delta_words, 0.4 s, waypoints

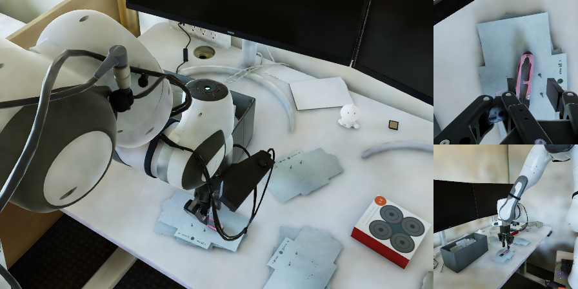R -14 855 580, 0 100 0, -57 0 -82, 40. Camera 915, 0 74 67, 100 0 0

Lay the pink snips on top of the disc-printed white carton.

R right 7 down 36 near 4 cw 2
